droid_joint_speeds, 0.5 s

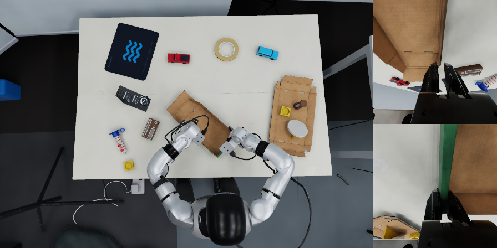R joints -90 -50 98 1 5 10 62, 278 -109 25, -2 -2 -100, 70 71 -3, 9. L joints -73 42 -58 9 37 4 -89, 343 120 72, 22 18 -96, -71 70 -3, 13. Camera 224 109 1222, 11 0 -99, -4 -100 0

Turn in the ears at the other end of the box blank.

[-0.03, 0.05, 0.05, 0.42, -0.22, -0.83, -0.04, 1.00, 0.23, 0.72, -0.02, -0.93, -0.43, 0.02, 0.36, 0.84]
